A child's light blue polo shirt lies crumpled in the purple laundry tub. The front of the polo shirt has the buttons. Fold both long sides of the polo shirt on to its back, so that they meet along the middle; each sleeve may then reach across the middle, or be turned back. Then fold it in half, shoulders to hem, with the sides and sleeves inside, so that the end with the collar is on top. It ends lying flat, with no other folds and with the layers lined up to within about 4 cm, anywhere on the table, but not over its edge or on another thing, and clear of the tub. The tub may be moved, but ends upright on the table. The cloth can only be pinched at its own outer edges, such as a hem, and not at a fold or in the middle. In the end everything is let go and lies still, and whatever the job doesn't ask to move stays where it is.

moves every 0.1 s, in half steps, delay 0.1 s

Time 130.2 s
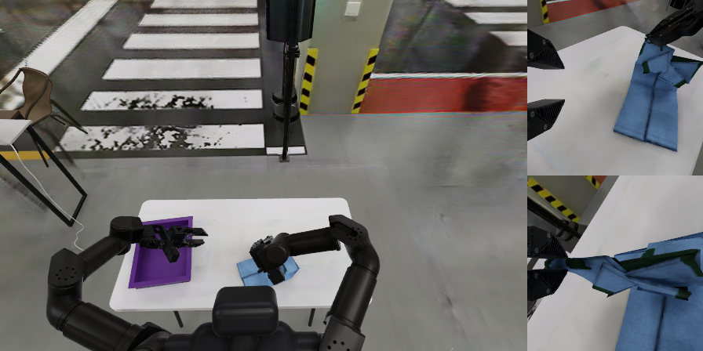C549 R506779395512574566415543468012e573693347 L437771394571563532455575452035e367692310

R436532474501498494490
R440540475501498494490
R444542475501498494490
R466528484
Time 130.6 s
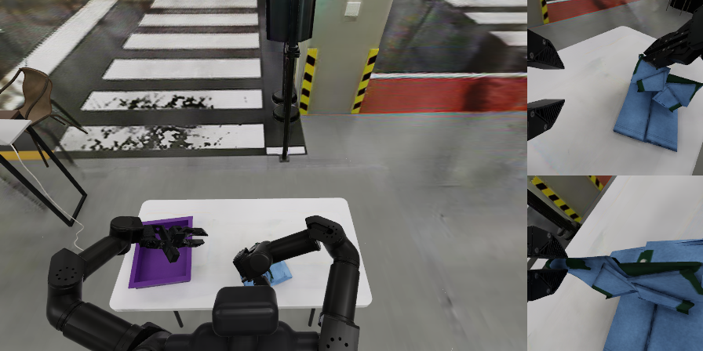C549 R493785390515573567418547468012e558699352 L437771394571563532455575452035e367692310

R468528486501498496490
R458538486503498494490
R445550476501496494490
R468530486
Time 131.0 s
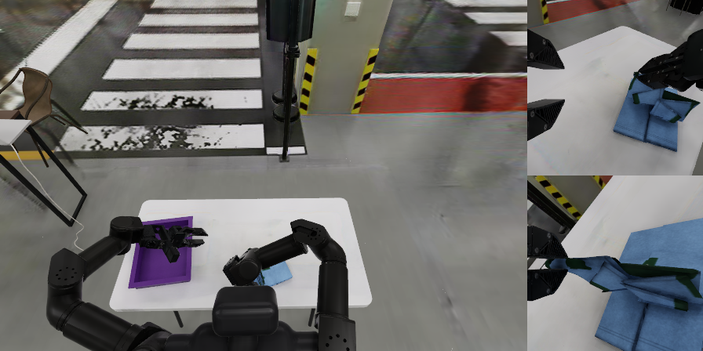C549 R485792386517571568420550467012e548704353 L437771394571563532455575452035e367692310

R472530489501498496490
R470538488501498496490e465544494
R465542481499496496490e465550490
R476530487
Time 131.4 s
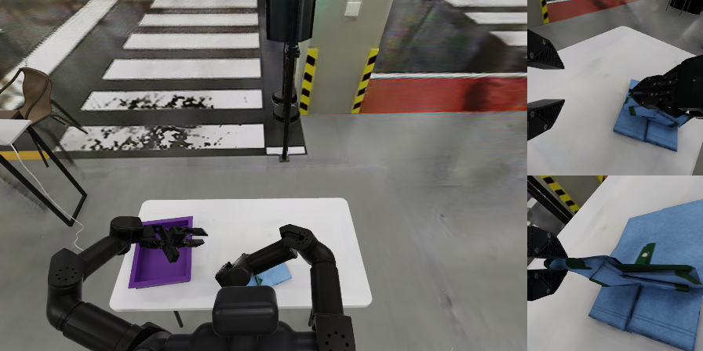C549 R479799384518571569422553466012e540711352 L437771394571563532455575452035e367692310

R479522492
R483522495500498498490
R485522493
R487518496e497530493
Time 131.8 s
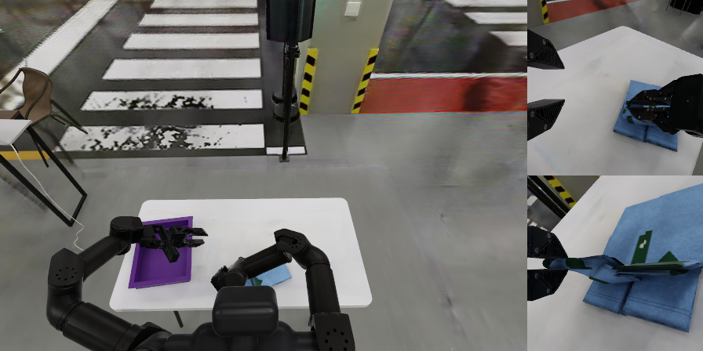C549 R475804382518571569423554465012e536716351 L437771394571563532455575452035e367692310

R489514496498498500490e501532492
R491516494
R492514497
R491516494
